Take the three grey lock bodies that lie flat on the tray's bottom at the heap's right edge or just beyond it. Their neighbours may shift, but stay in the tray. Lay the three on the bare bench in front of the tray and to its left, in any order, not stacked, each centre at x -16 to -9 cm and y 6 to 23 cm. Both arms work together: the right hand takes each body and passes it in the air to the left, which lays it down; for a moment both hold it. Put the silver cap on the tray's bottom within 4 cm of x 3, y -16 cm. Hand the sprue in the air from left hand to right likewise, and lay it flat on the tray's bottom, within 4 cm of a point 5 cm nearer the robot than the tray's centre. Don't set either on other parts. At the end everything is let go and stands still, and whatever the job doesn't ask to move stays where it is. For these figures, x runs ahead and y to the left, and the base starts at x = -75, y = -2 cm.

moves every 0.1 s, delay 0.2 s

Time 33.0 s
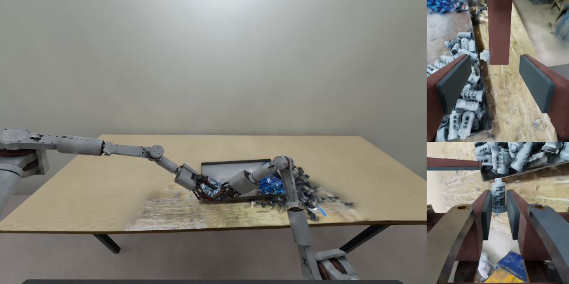C536 R507650348436576510576564489015e580646279 L505648349576564490486501401051e372557326 E500536

L508506498
L508506498
L504504499500500500460
L501501499500500500460
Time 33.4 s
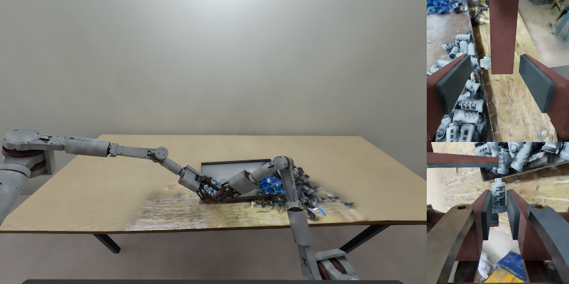C536 R507650348436576510576564489015e580646279 L509650349576564489485501401051e375559328 E500536

L500500500500500500461
L500500500500500500469
L500499500500500500469
L500499500500500500469
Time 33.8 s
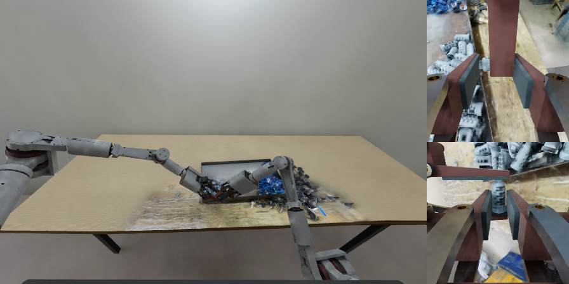C536 R507650348436577510576564489015e580646279 L509651349576564489485501401032e375559328 E500536

R500499500501500500509
hold
hold
hold
hold
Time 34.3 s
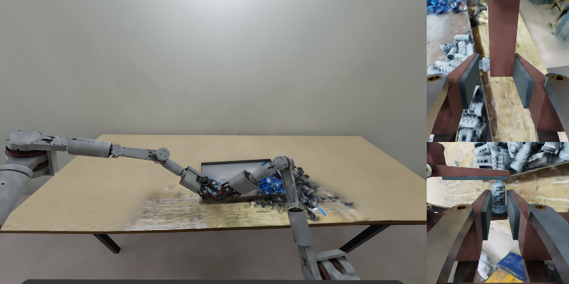C536 R507650348436576510576564489015e580646279 L509651348576564489485501401032e375559328 E500536

R500500500500500500514
R500500500500500500512
R500499500500500500507
hold
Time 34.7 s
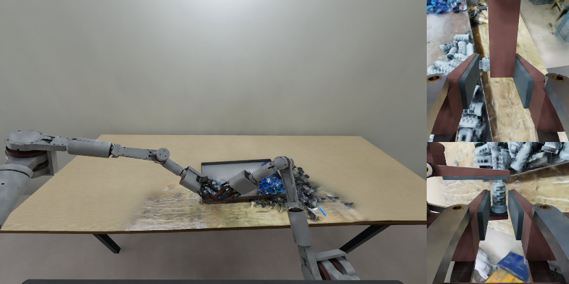C536 R507650348436576510576564489023e580646279 L509651348576564489485501401032e375559328 E500536

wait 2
R502497501
R505494502
R507491502
R509490501
R507491501
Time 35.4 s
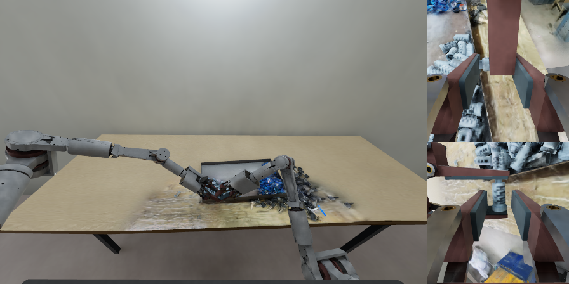C536 R508649348436576510576565489026e581645280 L509651348576564489486501401032e376559328 E500536

R508494503500498497500 L495501498500500503490
R510496505501496495500 L490503496500499506490
R509499508501495493505 L488503496501500506490
R507502508501494491505 L487503496501500506490
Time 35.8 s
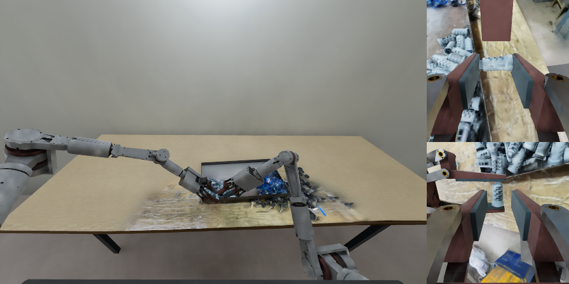C536 R511646348438578509577563491026e582644284 L507652348574566490486500401032e376557328 E500536

R505502509501494492500 L488503496501499506490
R504502507501496494500 L491502497501500505490
R504502507501496494500 L491502496501500505490
R505502507501495493500 L488503495501500506490
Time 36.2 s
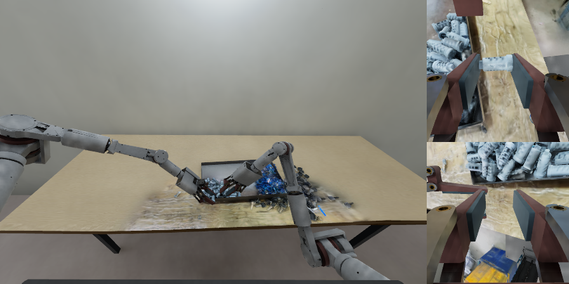C536 R514647351447584505584554499030e583639292 L502654346568573491487500401032e379547328 E500536

R505502508501495493500 L487503496501500507490
R505503507501495493500 L488502496501500506490
R505502507501495493507 L488502496501500506490
R505502508501495492507 L487503496501500507490
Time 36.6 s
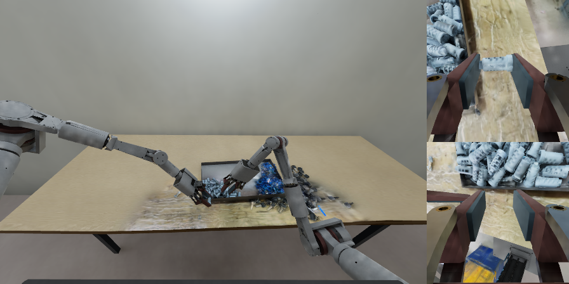C536 R516649354457590502590543507030e584634298 L497655344561579492487500401032e383537328 E500536

R505502508501495492505 L487503496501500507490
R505502507501495493500 L488503496501500506490
R505503507501495493500 L488503495501500506490
R505503508501494493500 L487503495501500507490
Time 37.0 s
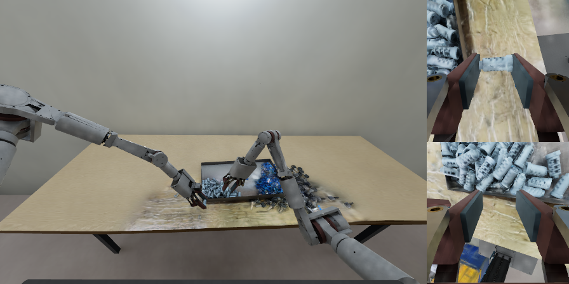C536 R519650357466594501593534514036e584630303 L492657343554584493488500401032e388529327 E500536

R505502508501494493500 L487503496501500507490
R505502507501495493500 L488503496501500506490
R505503507501495492507 L488503496501500506490
R506503508501495492507 L487504495501500507490
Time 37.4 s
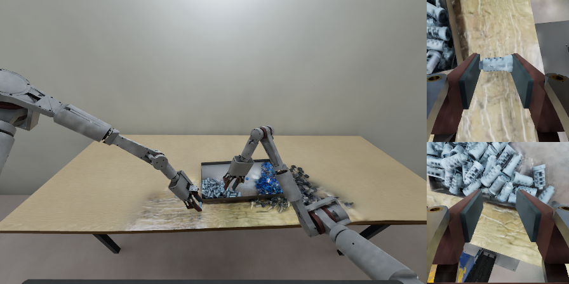C536 R522652361478597500595522523036e584625308 L486659340544590495488500401032e396521325 E500536

R505502508501495493505e491492505 L487503496501500507490
R505502507501495493500e489493504 L488503496501499506490
R501501503500497496500 L493501498501499503490
R503502504500499497500 L495501498500500503490
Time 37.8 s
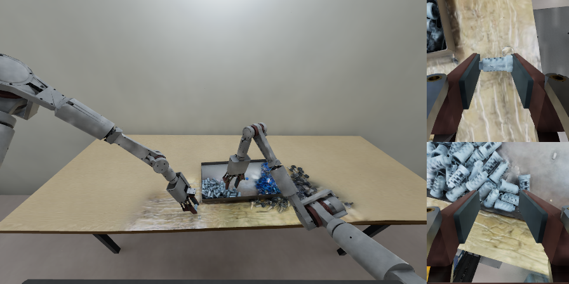C536 R524654364489599500595510531042e582621311 L481660339535593496489500401032e403515324 E500536

R505504506500498497500 L494501498500500503490
R505504506500497497500 L494501498501500503490
R504503505501498497500 L495501498
R504503505501498497500e494499499 L496501498500500502490
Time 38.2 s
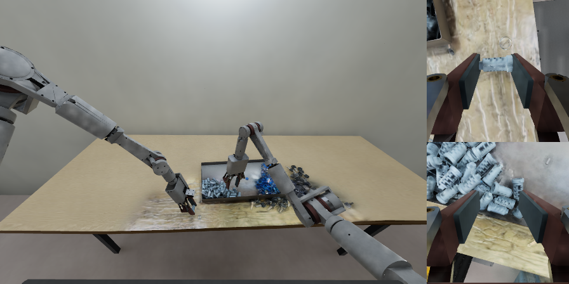C536 R525655366493600499594507534042e580620312 L479661338532595497489501401032e406512323 E500536

R504503505e492499498 L496501498500500502490
R502502503500499498500 L496501499500500502490
R502502503 L496501499
R501501502500499499500 L498500499500500501490
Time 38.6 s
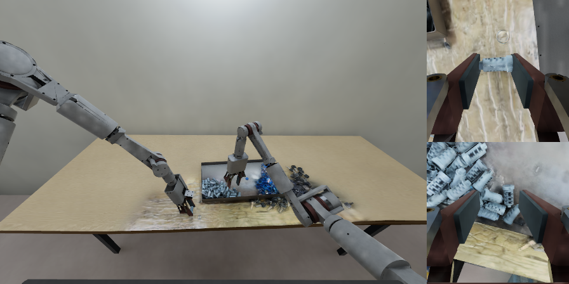C536 R528656368498600500593502536042e579619313 L477661337529596497489501401032e409510322 E500536

R502501502 L499500499e508496498
R502502503 L498500499500500501490
R502502502 L498500500
R503502502e495502497 L498500499500500501490
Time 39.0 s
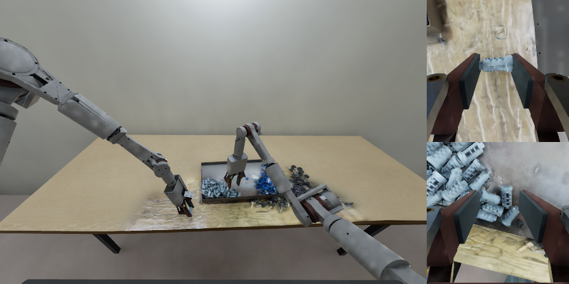C536 R528657369499600500593501537042e579619313 L476662337528596497489500401032e411510321 E500536

R503502503e494502496 L498500499
R501503502 L498500500500500501490
R501503502 L498500499
R503502502 L499500499501500501490
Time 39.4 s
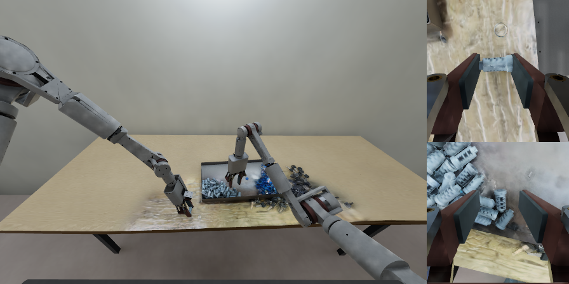C536 R529658371499600501593501537042e578619312 L475662337527596497488500401032e412509321 E500536

R503502502 L498500499
R502502502 L498500499500500501490
hold
hold
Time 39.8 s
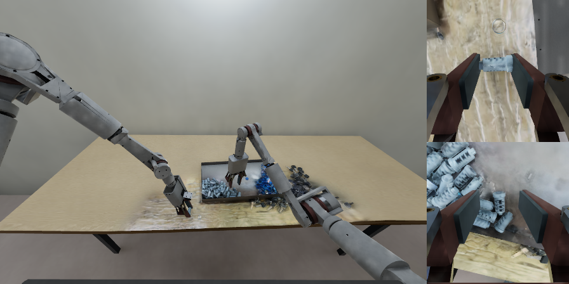C536 R530659372499600501593501537042e578619312 L474662336525597498488501401032e414508320 E500536

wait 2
R500501501500503500496 L500500500
R499502501500505500500 L500501500
R499503501500507500486 L500502500
R500504501500509500488 L500503500
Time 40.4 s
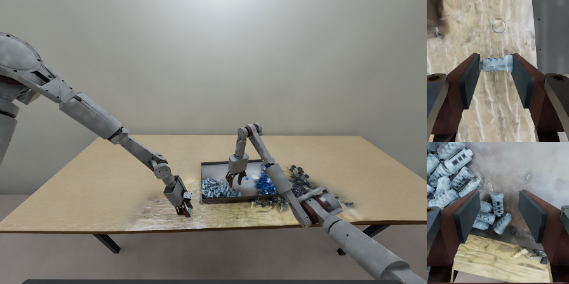C536 R530660372499600501594501535041e578620312 L474662336525597498488501401032e414508320 E500536

R499503501500507500487 L500503500
R499502501499505500494 L500502500
R500505500 L500503500
R500508500e496505494 L499504500
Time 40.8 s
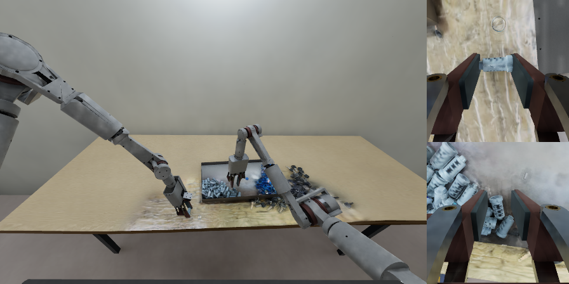C536 R530661372499600500597501523023e577620311 L474663336525597498488501401032e415508320 E500536

R500509500e495506494 L499504500
R498508499 L500504500
R499507499 L500503500
R500506499 L500503500
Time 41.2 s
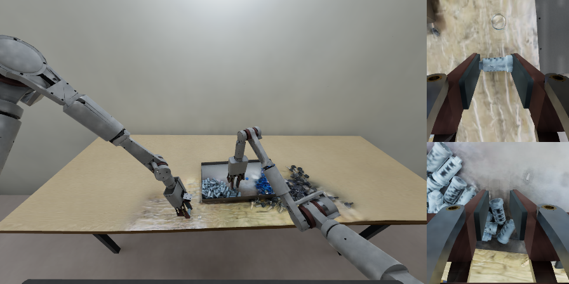C536 R530665373499600500597501522023e576622310 L474665336525597498489501401032e415509321 E500536

R500504500 L500503500
R500503500 L500503499
R500501500500500500488 L500503500
R500500500500500500488 L499503500
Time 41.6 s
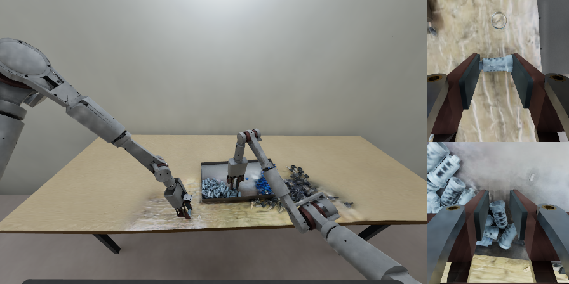C536 R530667373499600500598501522023e576622309 L474666336525597498489501401032e416510321 E500536

R500499505500500500493 L500502500
R500499510500500500495 L500502500
R500499511500500500495
R499499511500500500495
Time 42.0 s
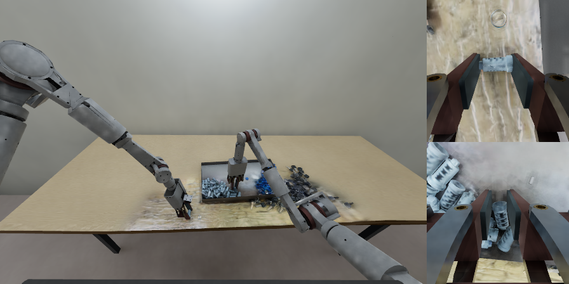C536 R530667374499600500598501522016e576622310 L474667336525597498489501401032e417511321 E500536

R499499506500500500514 L500501500
R500499501500500500512
R502500496500500500509 L500501500
R503501491 L500502500
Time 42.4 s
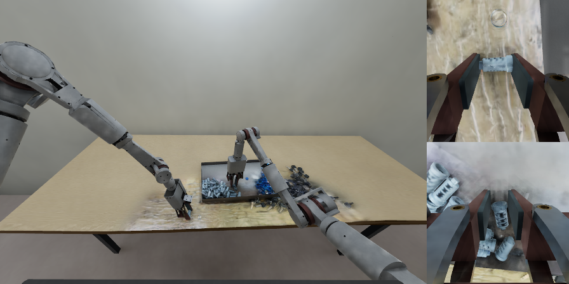C536 R530667378499600500598501522023e575620311 L474667336525597498489501401032e417511322 E500536

R503501490
R503501490
R502500494 L500501500
R501500497
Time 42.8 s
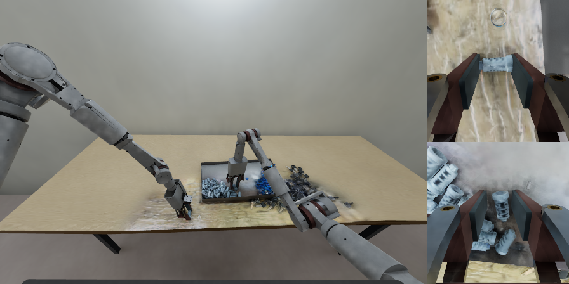C536 R531667374499600500597501523027e576622309 L474668336525597498489501401032e417512322 E500536

R500500499500500500473e496502496 L500501500500500500518
R500500500500500500473e496502497 L500501500500500500518
R499500499500500500485 L500500500500500500515
R500500500500500500486
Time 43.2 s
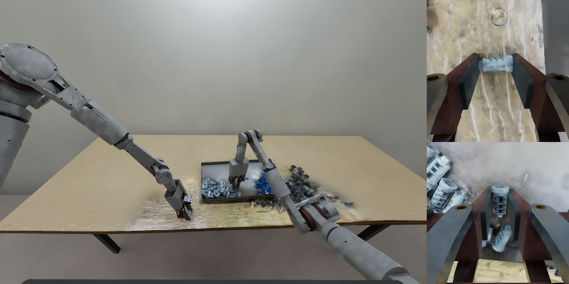C536 R532667373499600500598501522015e576623308 L474668336525597498489501401044e417512322 E500536

R500500500500500500486
R500500500500500500486
hold
R500493500 L500495500
R500487500 L500491500
R500487500 L501489500
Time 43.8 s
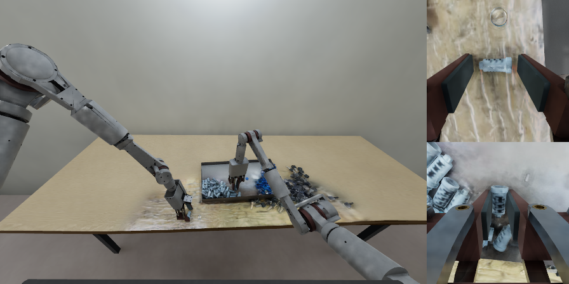C536 R531667372499600499597501522015e576623309 L474668336525597498489501401047e417511322 E500536

R500488501 L500490501
R497489498500501502490 L504491502500500497500
R495488496500502504490 L507490503499500495500
R495487496500502504490 L508490504499500495500
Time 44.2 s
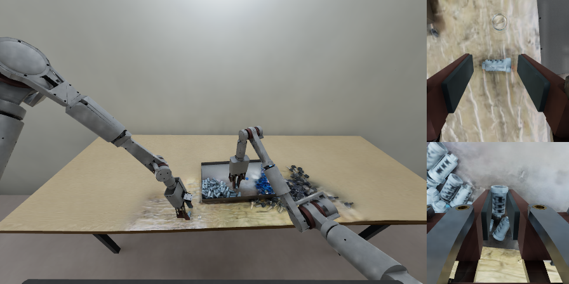C536 R531662372498600500598502522015e575622310 L475664337526596498489501401047e414510321 E500536

R495488497500502504490 L508491503499500495500
R493491495500503506490 L508492504499500494500
R491494492500504507490 L509493505499500493500
R491495491500504507490 L509494504499500493500
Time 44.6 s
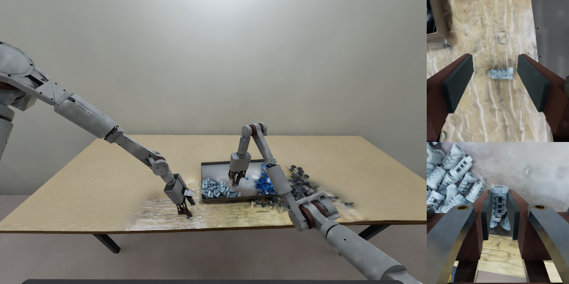C536 R529657371492600500598508519015e575622309 L478660338533594497488501401047e406511322 E500536

R491494491500504508490 L509494504499500493500
R494496495500502505490 L505496502499500496500
R494498495500502504490 L505496502499500496500
R491497492500503506490 L508494504500501494500
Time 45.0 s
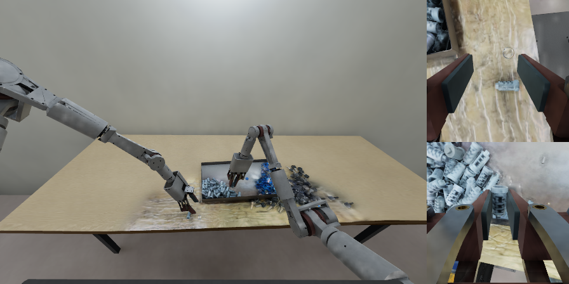C536 R525654367481598501597518513015e575626305 L481657340542591495488500401047e395517324 E500536

R490497490499503507490 L509494504499500493500
R490498491499504508490 L509495503499500494500
R492498494500503505490 L506496503499500496500e490508501
R493499493500502505490 L506496502499500495500
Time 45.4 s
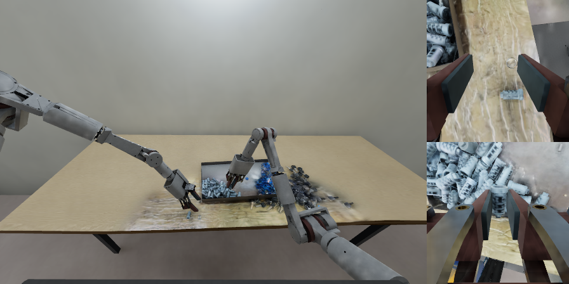C536 R521653364471596501596528508015e574629302 L485655341550586494487501401047e388523325 E500536

R490499491500503507490e505509491 L508494504499500494500
R490499490499504507490e506509490 L508494504499500494500
R492499491500503506490 L508495504499500494500
R493500493500502505490 L506496502499500495500
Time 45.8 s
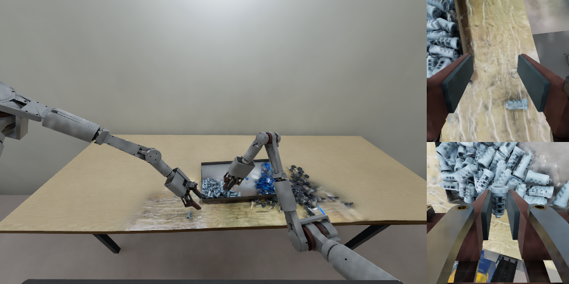C536 R517652360464593502593536504015e574632298 L488654342556583493487501401047e382528325 E500536

R492500492499503505490 L507495503499500495500
R491498492500504506490 L507494503499500495500
R490498491500503507490 L507495503499500494500
R491500492499503506490e506508490 L507495503500500495500
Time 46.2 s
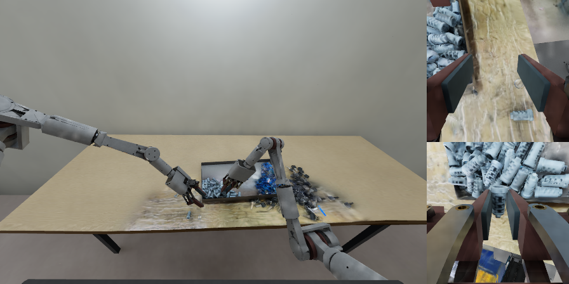C536 R514652357456590504590544500015e574636293 L491651344562578492486500401047e377535325 E500536

R492500493500503505490e508507492 L506496503500500496500
R497500495500501503490 L504497502499500497500e491515499
R496499495499501503490 L504497502499500497500e491515499
R495499496500502504490 L504497502500500497500
